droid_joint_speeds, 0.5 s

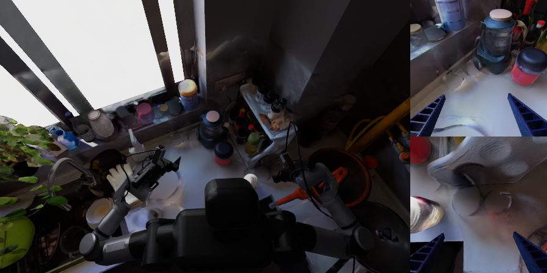R joints 13 -70 -24 -133 -73 77 -80, 318 -352 170, 45 16 -88, 34 -94 0, 102. L joints 3 65 6 -137 55 42 76, 425 211 246, 77 -45 -45, -51 -86 0, 94. Camera -88 41 1352, 48 0 -88, -5 -100 -2

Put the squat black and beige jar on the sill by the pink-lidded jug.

[0.00, 0.00, 0.00, 0.00, 0.00, 0.00, 0.00, 0.00, -0.23, -0.05, -0.35, -0.13, -0.07, 0.11, 0.04, 0.03]
